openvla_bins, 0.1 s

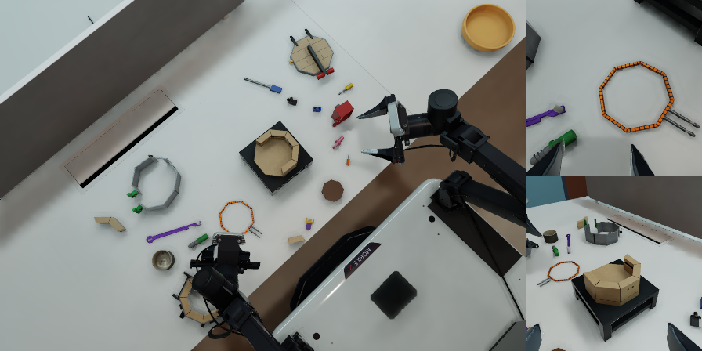R 249 -102 1017, -96 13 24, -7 -97 23, 88. L -102 178 1085, -11 -58 81, 98 7 18, 48. Camera 1200, -2 -22 -98

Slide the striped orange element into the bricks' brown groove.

128 128 128 128 128 128 255 126 122 133 119 132 138 120
